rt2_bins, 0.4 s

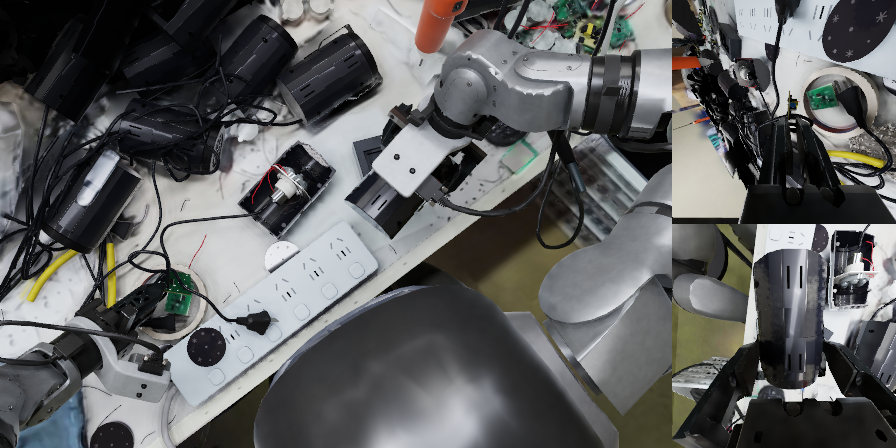R 198 -150 107, -9 32 -94, 96 27 0, 68. L 237 171 76, 22 -70 -68, -19 65 -73, 7. Camera 101 14 761, 14 -9 -99, -53 -85 0

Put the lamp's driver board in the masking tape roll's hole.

0 128 128 128 128 128 128 168 127 133 127 127 127 127 255
